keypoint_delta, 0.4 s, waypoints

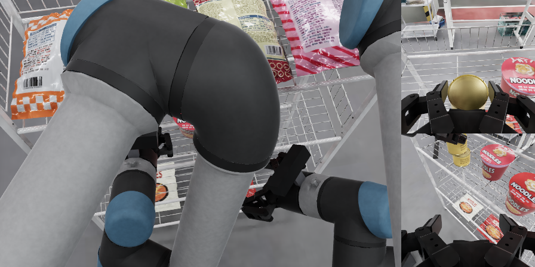R 101 756 273, -58 70 41, 57 0 82, 85. L -129 758 385, -7 55 83, 100 0 8, 59. Camera 594, 0 89 45, 100 0 0

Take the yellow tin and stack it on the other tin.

R500500500497500496503500504 L507512514442499499522499498
